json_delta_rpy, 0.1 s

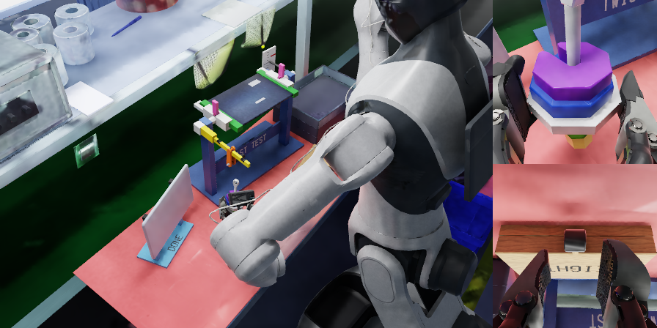R 233 -141 53, 36 9 -93, -23 97 0, 38. L 335 256 115, 88 -46 -6, -47 -88 -10, 68. Camera -311 890 1140, 49 -52 -69, -73 -69 0

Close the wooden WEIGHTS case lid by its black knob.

{"right": {"position": {"x": 0.2, "y": 0.0, "z": 1.5}, "rotation": {"roll": -0.1, "pitch": 0.4, "yaw": 0.0}, "grip": 0.32}, "left": {"grip": 0.43}}
